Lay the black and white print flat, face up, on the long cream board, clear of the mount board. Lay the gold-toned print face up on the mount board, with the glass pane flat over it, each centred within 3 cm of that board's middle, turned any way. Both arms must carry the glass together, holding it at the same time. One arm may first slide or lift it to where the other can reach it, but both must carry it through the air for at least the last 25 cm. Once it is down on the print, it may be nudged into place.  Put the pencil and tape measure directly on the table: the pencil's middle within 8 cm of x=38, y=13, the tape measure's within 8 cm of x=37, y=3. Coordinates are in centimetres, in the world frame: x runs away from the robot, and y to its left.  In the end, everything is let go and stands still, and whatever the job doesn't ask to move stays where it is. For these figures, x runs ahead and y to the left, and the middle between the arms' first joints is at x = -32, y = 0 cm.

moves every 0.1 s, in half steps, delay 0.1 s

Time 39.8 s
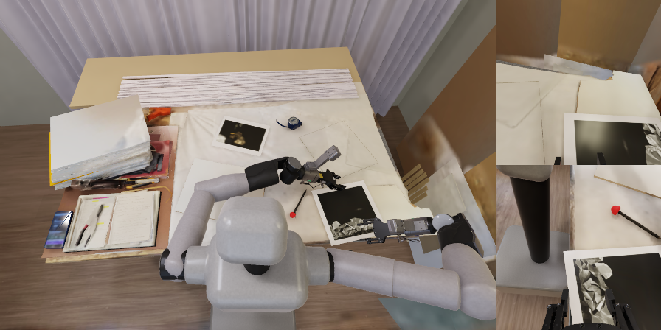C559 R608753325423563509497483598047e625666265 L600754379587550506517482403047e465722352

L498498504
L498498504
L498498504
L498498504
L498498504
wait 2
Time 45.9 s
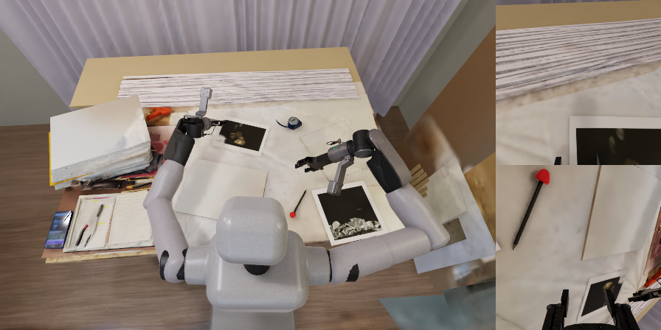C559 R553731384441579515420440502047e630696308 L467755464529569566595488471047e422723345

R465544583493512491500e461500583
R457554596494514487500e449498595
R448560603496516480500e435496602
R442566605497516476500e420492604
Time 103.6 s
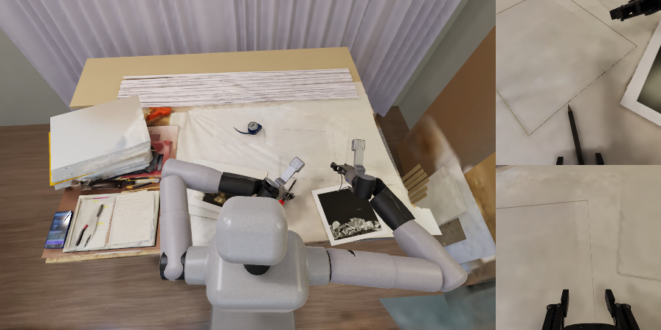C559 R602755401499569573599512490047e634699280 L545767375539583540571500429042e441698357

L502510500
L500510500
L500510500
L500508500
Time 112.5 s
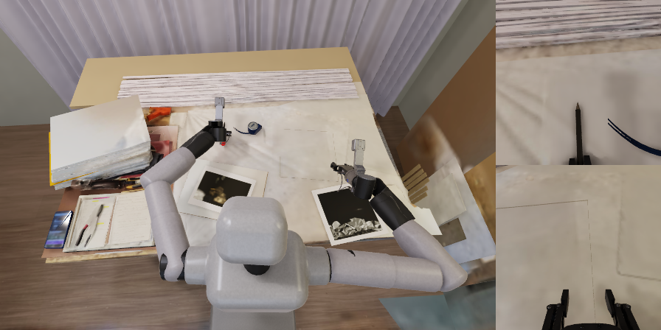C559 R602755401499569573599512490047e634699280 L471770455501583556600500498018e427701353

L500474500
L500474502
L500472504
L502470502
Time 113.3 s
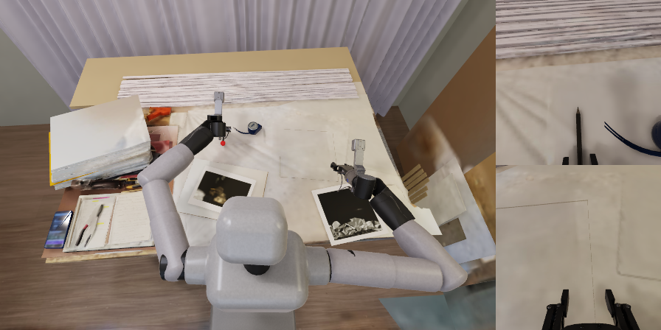C559 R602755401499569573599512490047e634699280 L471762455501583556600500499027e426698353

L500466502
L502468502e500502500
L502480502e500508500
L502496502
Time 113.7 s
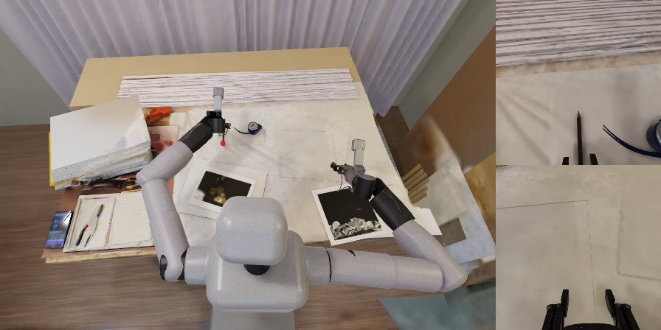C559 R602755401499569573599512490047e634699280 L471755455500583556600500499027e426696353

L500502500
hold
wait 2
L534502498502502500500e513504505
L619508484510510501500e544518515
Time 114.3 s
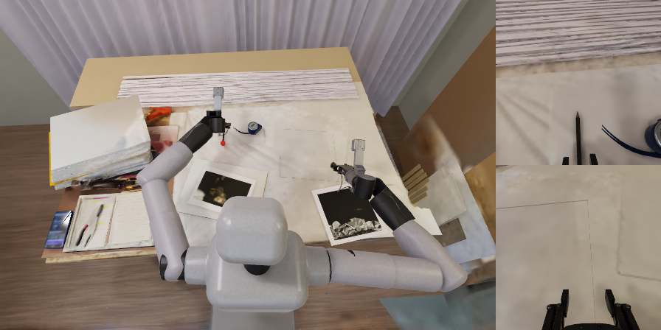C559 R602755401499569573599512490047e634699280 L472755456501583556600500499027e427698353

L726514453518520496500e581536523
L799514409521526488500e607548522
L695510429511518491500e572532512
L683502410509516487500e571532504
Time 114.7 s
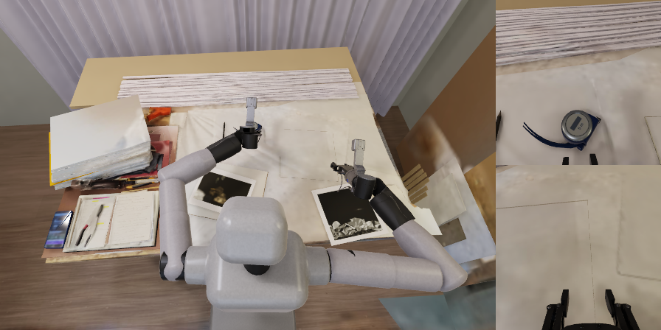C559 R602755401499569573599512490047e634699280 L512757446510575566599497488027e441704357

L680486400512510480500e577534501
L680490388506518481500e570530498
L573496449501506492500e530514498
L513500490
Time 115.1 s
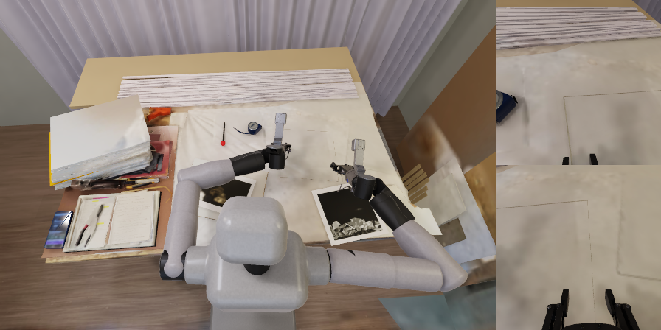C559 R602755401499569573599512490047e634699280 L542755429522569569597488480027e453709357

hold
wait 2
R503504510498500500500e502494514
R514510537492498499500e501482546
R520512568486496498500e498466585
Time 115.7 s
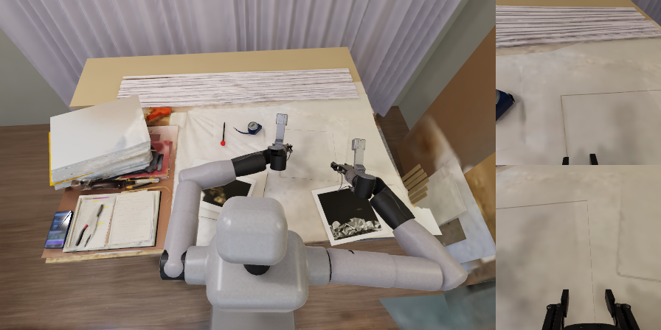C559 R602755403499570572599512490047e634698283 L543755428523569569597488481027e454709357

R517510591484494498500e491460610
R503498598486494500500e481458615
R495484591490496501500e475466600
R489486562494496503500e480478567
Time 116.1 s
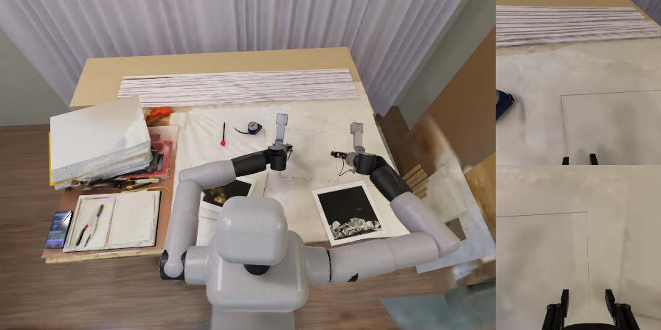C559 R605756420496577564599512492047e632691301 L543755428523569569597488481027e454709357

R495496527e489490529
R501502506
hold
hold
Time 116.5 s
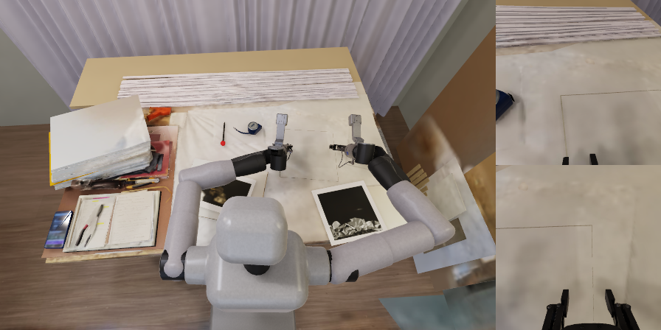C559 R604755425494578562599513493047e630689308 L543755428523569569597487481027e454709357

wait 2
R498508500 L498506502500502500519
R498516500 L497514506502502500519
R500526500 L493524509502500502513
R500532498 L493532507
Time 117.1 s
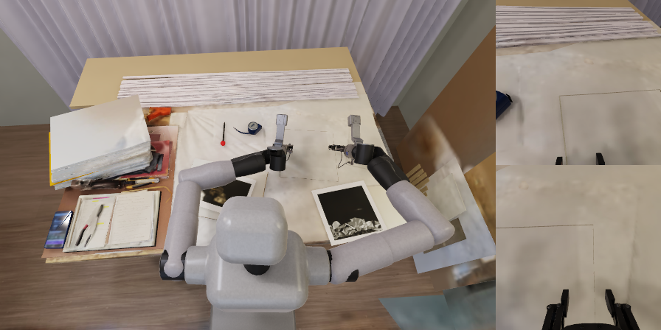C559 R603757425494578562599513493047e630689308 L543756429523569569597487480045e453710357

R500530498 L495528505
R500528498 L498526502e500496500
R502526500 L498526502e500496500
R502528500 L496522504
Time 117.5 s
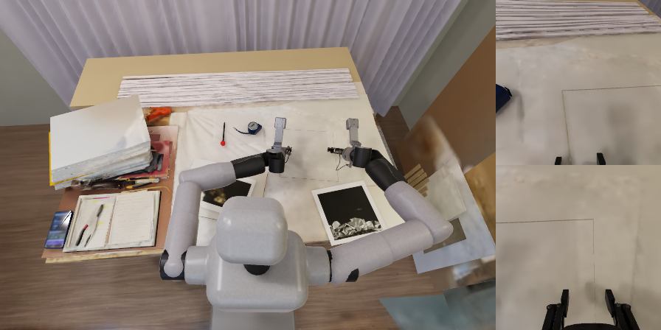C559 R603762425494578562599513493047e630690309 L542762430523569569597487480046e454711357

R502520500 L498514502
R500518498 L500516500
R500518500 L500518500
R500516498 L500514500
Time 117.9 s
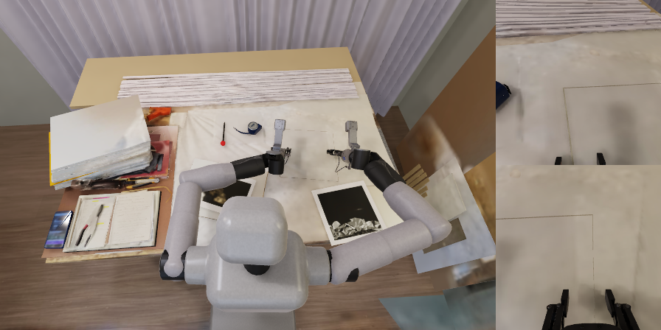C559 R603766425494578562599513493047e630690310 L542765430523569569597488480046e454712356

R498512498 L502512500
R494510501 L506510499
R494508501 L506508499
R496508498 L506508499
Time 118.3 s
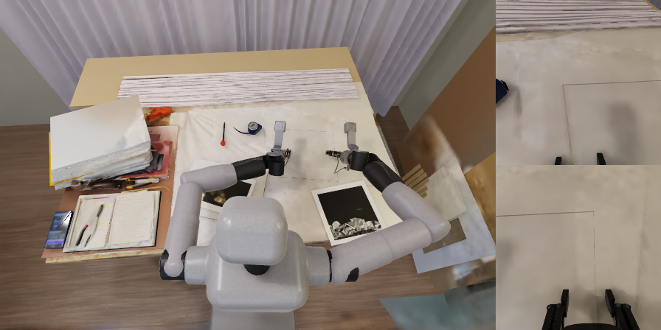C559 R603768425494578562599513493047e629691311 L543768430523569569597488480046e455713356

R496510498 L506508501
R494510499 L504510500
R492510499 L504508500
R492512497 L504510498
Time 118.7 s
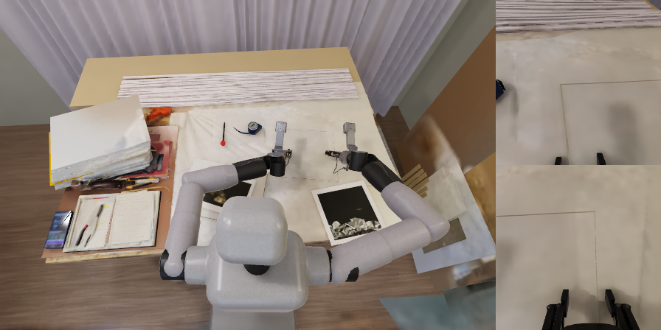C559 R602768426494578563599513493047e629691311 L544768430523568569597488480046e456713356

R491514495 L506514497
R493516493 L504514496
R491514493 L505514495
R489514491 L507512493
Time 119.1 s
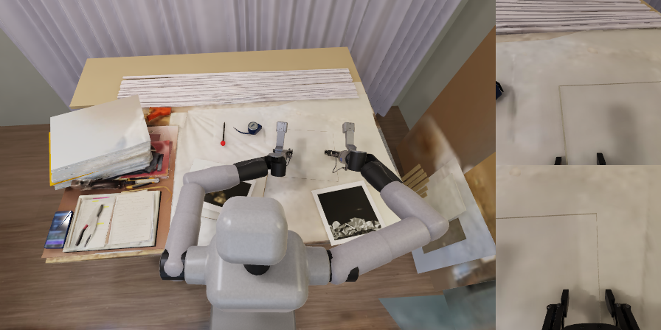C559 R602768427495577564599513493047e629691312 L545768431523568570597488480046e457714356

R487514491 L507512493
R485514492 L507512493
R483512490 L509512491
R485512490 L509512491
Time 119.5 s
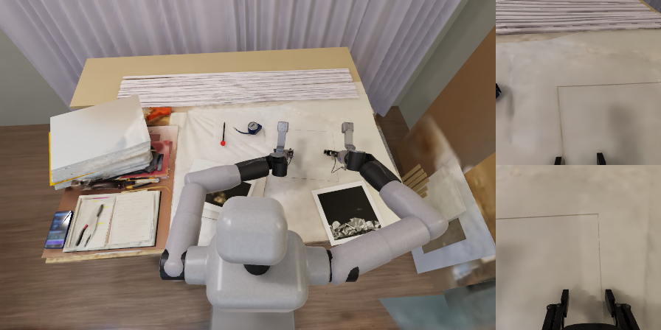C559 R601768427495577564599512493047e629691312 L546768431522568570597488481046e458714356

R485512492 L509512491
R483512492 L511510491
R483512492 L513510490
R483512492 L511510491
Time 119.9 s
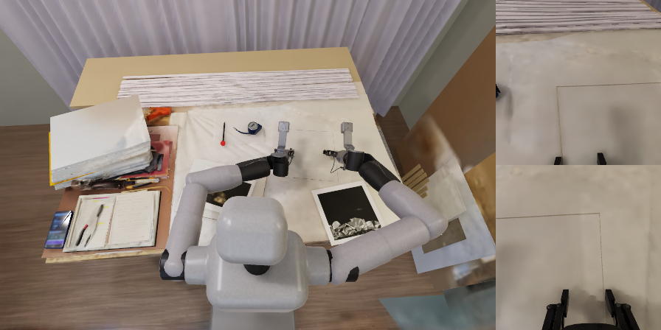C559 R600768427496577564599512492047e629691313 L546768431522568570598488481047e459714356

R483512492 L511510489
R483512492 L511510489496504498500
R483512490 L511510489
R483512490 L511510489
R483512492 L511510489
R483512492 L511510489
R483512490 L511510489
R483512490 L511510489
R483512492 L511510489
R483512492 L511510489
R483512490 L511510489
R483512490 L511510489
R481510492 L511510489
R481510492 L513508488
R479508490 L515506488
R477506491 L517506488
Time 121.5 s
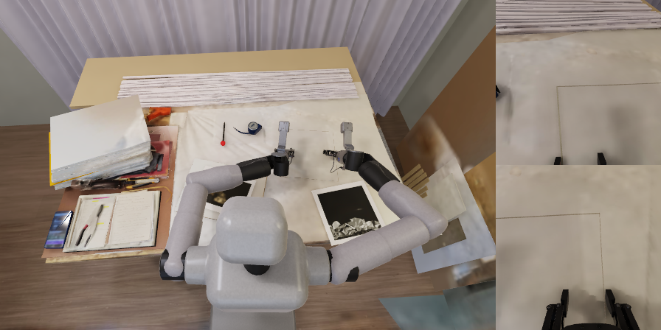C559 R600768427496577564599511492047e628691313 L546768431521568570598488482048e460714356

R477506493 L515506488
R477506493 L514504486
R477502493 L514502486
R477500493 L514500486
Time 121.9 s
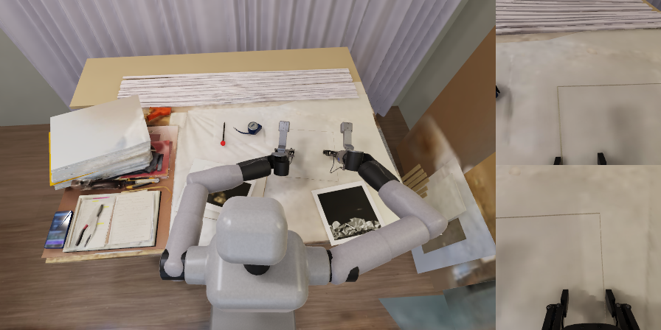C559 R600768427497577563599511491047e628691313 L546768432521568570598488482048e460713356

R477494493 L514494486
R479488494 L515488488
R480480498 L517480490
R480474502 L517472492
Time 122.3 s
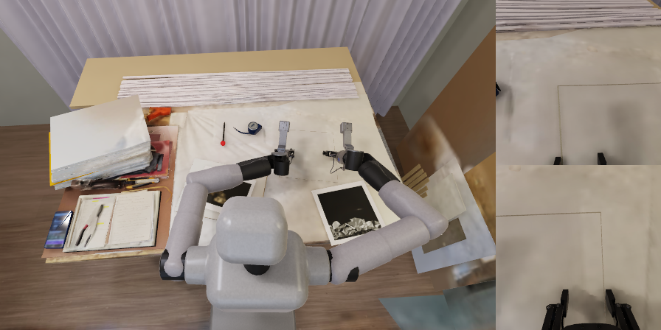C559 R600768425497579562599511492047e629690313 L546768431521569569598489482048e460713356

R480470502 L515470494
R480470502 L517470494
R480472502 L515472494
R480474502 L515472492
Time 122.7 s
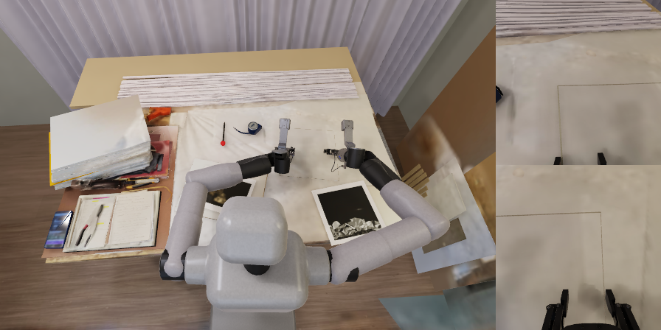C559 R600764425497579562599511492047e629690312 L546764431521569569598489482048e459711356

R480480500 L517478492
R480484502 L517482494
R480490500 L517488492
R480492500 L517490492
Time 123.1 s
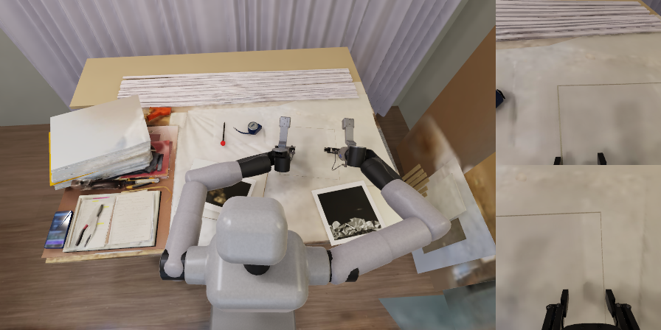C559 R600762425497578562599511492047e629689311 L546762431521569569598489482048e459710357

R480492500 L517492492
R480492500 L517492492
R480492500 L517492492
R480494500 L517492492
R480494502 L517492492
R480494500 L517492492
R480494500 L517492492
R480494502 L517492492
R480494500 L517492492
R480494500 L517492492
R480494500 L517492492
R478492499500498502500 L513492490502506498500
R473492495500500502500 L509492491502506498500
R463492492502502504500 L497492490500508498500
R456492487502502504500 L491492489500508498500
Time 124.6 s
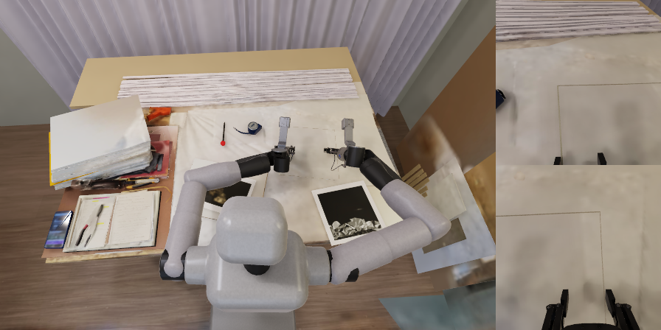C559 R599761425498579562599511489047e629689311 L545762430521569569598489481048e458710357

R462494488 L495492491502506498500
R464494488500500502500 L499492490502508498500
R462492486502504502500 L497492488502508498500
R456492485502502504500 L491492489500508498500
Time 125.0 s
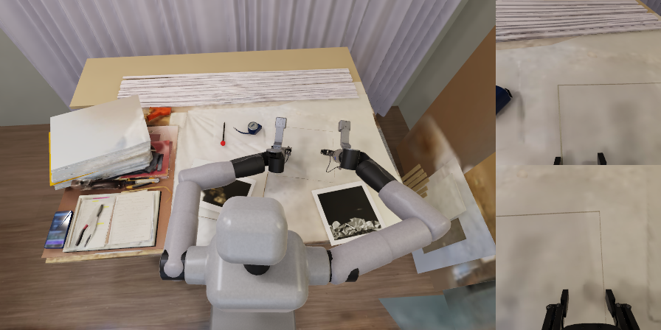C559 R595761422501579562598510486047e629689311 L542761429523569568597489479048e453710357

R458494487502500504500 L491492489500508498500
R460494487502502504500 L493492489502508498500
R458494485500504502500 L494492487502508498500e474486501
R456494483500502502500 L492494487500508498500e472484501
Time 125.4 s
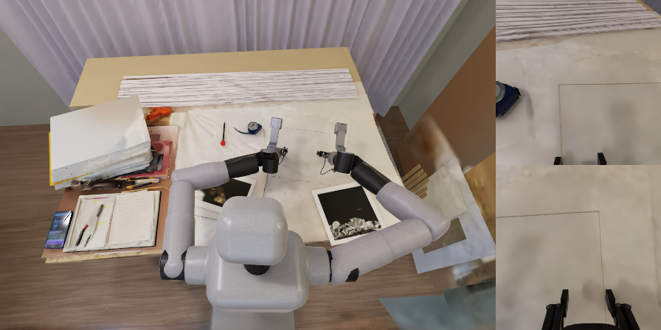C559 R590761419503578562598511481047e629689311 L537761428525569568596489476048e447710357

R454494485502502502500 L491492489500508498500
R456496483500502504500 L491492489502508498500
R462496488 L497494488502508498500
R463494490502500502500 L499494488500508498500
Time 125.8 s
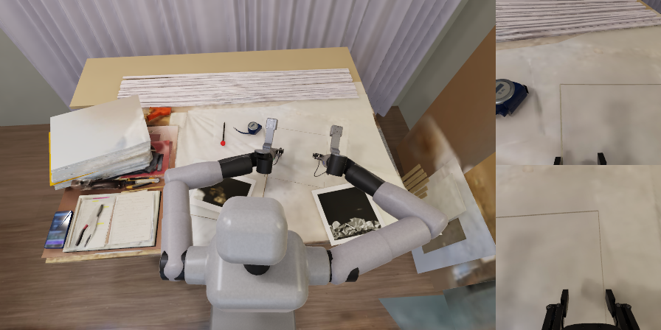C559 R585761416505579561597511477047e628689313 L533761427526569567596489474048e441708356

R460494487502502502500 L496492486500508498500
R454496483500502502500 L493492489500508498500
R456494485500502502500e495512513 L494494487502510498500
R456494485502502502500e495514513 L492494487502508498500
